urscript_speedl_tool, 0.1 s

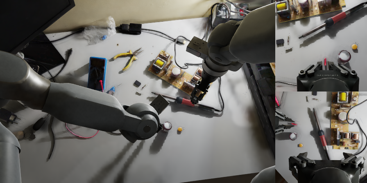R 211 870 313, -2 100 -6, 55 6 83, 101. L 58 983 242, 18 95 24, 71 5 -71, 17. Camera 999, 0 94 34, 100 0 0

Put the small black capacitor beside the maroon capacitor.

speedl(in_tool([0.000, 0.000, 0.000, 0.00, 0.00, 0.00]), a=5) # right
rq_move(0) # right
speedl(in_tool([0.003, -0.001, 0.004, 0.00, 0.00, 0.00]), a=5) # left
rq_move(211) # left
